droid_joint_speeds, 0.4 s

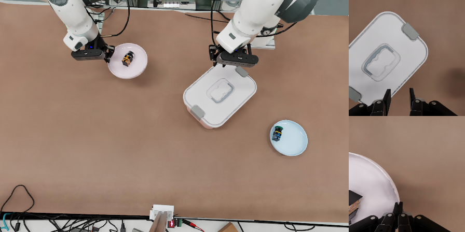R joints 26 -24 9 -153 13 133 24, 321 -280 217, 0 13 -99, 2 -99 -13, 3. L joints -4 -11 -28 -118 -14 111 -27, 412 203 358, -2 -13 -99, -1 -99 13, 34. Camera 860 33 1052, -31 0 -95, -3 100 1

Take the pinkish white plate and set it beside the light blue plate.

[0.07, 0.54, 0.27, 0.65, -0.15, -0.07, 0.47, 1.00, -0.11, 0.18, -0.25, -0.01, 0.05, 0.28, -0.29, 0.62]
